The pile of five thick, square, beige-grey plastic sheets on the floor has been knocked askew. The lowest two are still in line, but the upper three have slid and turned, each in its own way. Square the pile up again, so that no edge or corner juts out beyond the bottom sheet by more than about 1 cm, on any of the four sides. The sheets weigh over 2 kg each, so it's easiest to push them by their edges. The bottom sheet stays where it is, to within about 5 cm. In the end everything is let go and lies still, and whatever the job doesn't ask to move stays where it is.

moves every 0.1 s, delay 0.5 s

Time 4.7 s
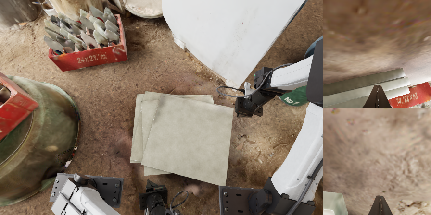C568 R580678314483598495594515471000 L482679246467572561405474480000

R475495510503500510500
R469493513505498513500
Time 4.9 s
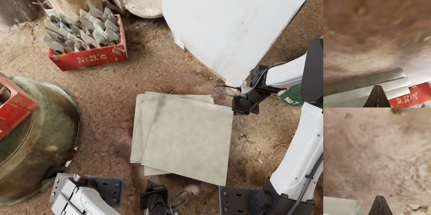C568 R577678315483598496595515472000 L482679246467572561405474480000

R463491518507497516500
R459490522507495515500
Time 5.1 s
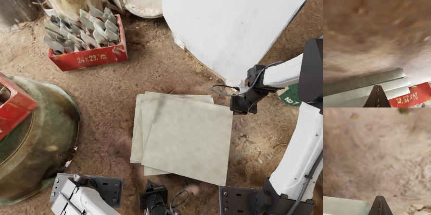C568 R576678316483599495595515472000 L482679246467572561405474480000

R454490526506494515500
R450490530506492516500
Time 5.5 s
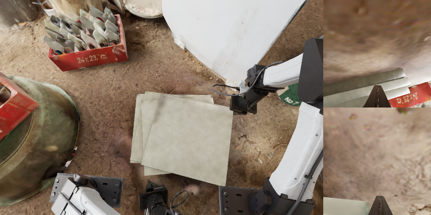C568 R576678316484599496594514470000 L482679246467572561405474480000

R448492525505491516500
R446492525505491516500
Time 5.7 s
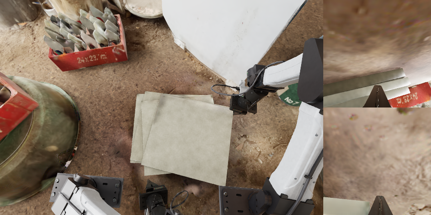C568 R576678316484599496595514471000 L482679246467572561405474480000

R444493524504490516500
R443493522504490516500
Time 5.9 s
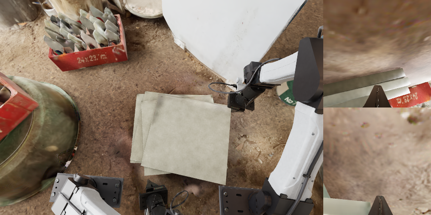C568 R574678319484599495595514473000 L482679246467572561405474480000

R442494521504490517500
R441493520504490517500
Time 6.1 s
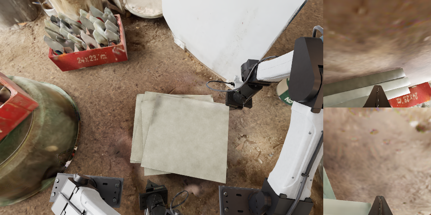C568 R572678322484599495596514475000 L482679246467572561405474480000

R441494520503490517500
R440494519503490518500
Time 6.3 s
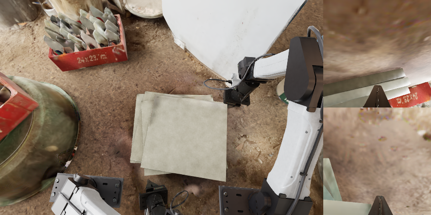C568 R570677324485599495597514478000 L482679246467572561405474480000

R439494518503490518500
R433493516503489520500
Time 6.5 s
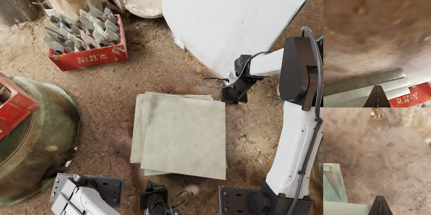C568 R568677327485599495597513481000 L482679246467572561405474480000

R426492515502488522500
R422492511501488523500
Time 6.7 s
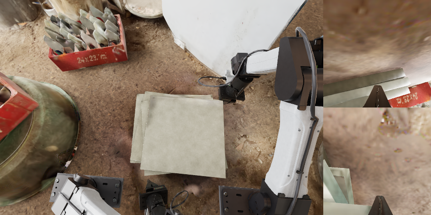C568 R566677329486599494598513484000 L482679246467572561405474480000

R421492507501489525500
R431492501500492524500
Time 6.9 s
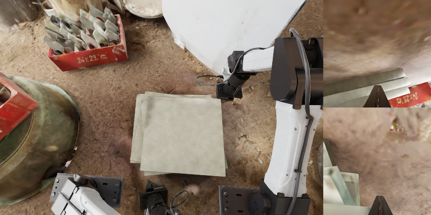C568 R564677331486599494598513486000 L482679246467572561405474480000

R439494496498494523500
R460498496498496516500
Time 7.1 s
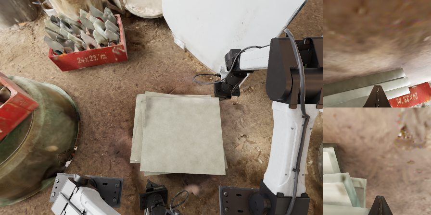C568 R561677333486599494599513489000 L482679246467572561405474480000

R481503495498499508500
R496504494498500504500
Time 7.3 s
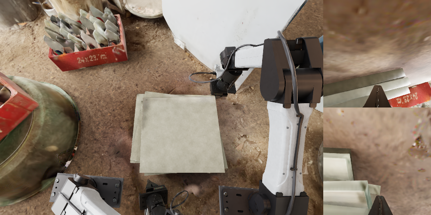C568 R557677336485599494599514494000 L482679246467572561405474480000

R511506492497501501500
R510506492497501501500
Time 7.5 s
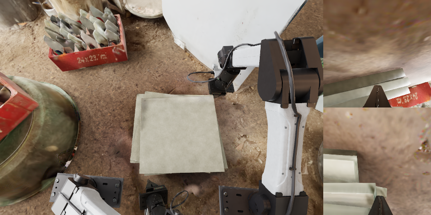C568 R556677336485599494599514495000 L482679246467572561405474480000

R508507492
R506505493
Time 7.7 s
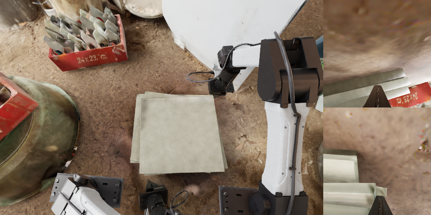C568 R556677336485599493599514495000 L482679246467572561405474480000

R504503495
R504502495
R504502495
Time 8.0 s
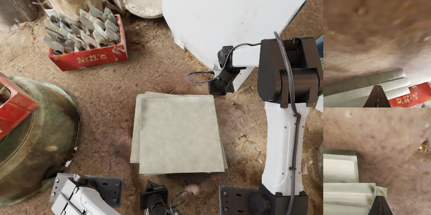C568 R556677336485599493599514495000 L482679246467572561405474480000

R503502495
R502502495
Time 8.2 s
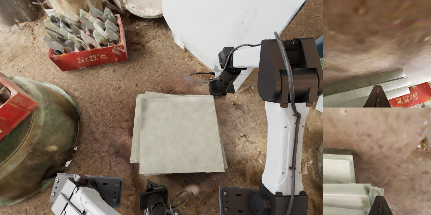C568 R557678335485599492599514494000 L482679246467572561405474480000

R500502496
R500502496
R500501497
